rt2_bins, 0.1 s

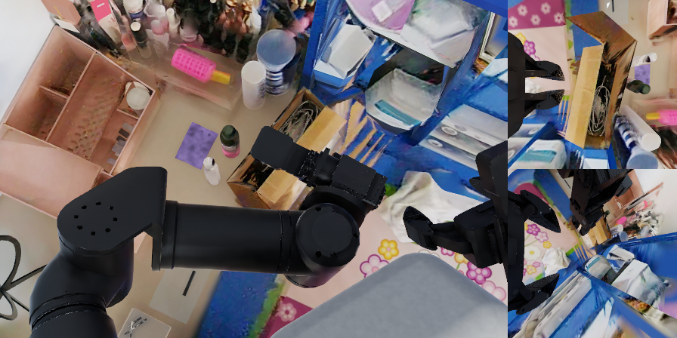R 260 -222 235, 53 10 -84, 16 -99 -2, 92. L 330 -99 95, 17 -6 -98, 72 -68 16, 19. Camera 160 71 1138, 22 -6 -97, -26 -97 0

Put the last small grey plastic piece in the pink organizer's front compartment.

0 128 128 128 128 128 128 0 128 128 124 129 127 129 199
